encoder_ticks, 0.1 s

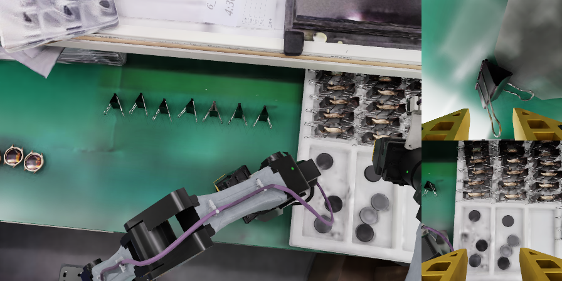R joints -14 76 99 -83 -6 -12, 274 -278 314, 51 -1 -86, 0 -100 1, 38. L joints -57 122 90 -78 -18 -10, 218 -9 40, 7 44 -89, -75 -57 -35, 31. Camera 57 10 1046, 27 3 -96, 10 -100 0
1894,2917,3177,1101,1977,1910,38,1403,3440,3073,1159,1846,1930,31

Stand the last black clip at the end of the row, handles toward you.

1894,2917,3177,1101,1977,1910,38,1403,3440,3073,1159,1846,1930,28
